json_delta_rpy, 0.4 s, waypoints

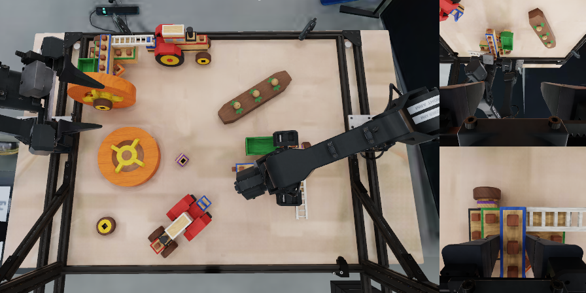R -87 -215 88, 13 -30 -94, -99 -3 -13, 32. L -7 201 362, 2 -77 -64, 100 2 1, 71. Camera -172 -22 805, 20 0 -98, -1 -100 0

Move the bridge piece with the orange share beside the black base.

{"right": {"position": {"x": -5.1, "y": -1.3, "z": -3.3}, "rotation": {"roll": 0.9, "pitch": -4.2, "yaw": -0.4}, "grip": 0.00}, "left": {"position": {"x": 0.0, "y": 0.1, "z": -0.1}, "rotation": {"roll": 0.1, "pitch": 0.1, "yaw": 0.0}, "grip": 0.91}}
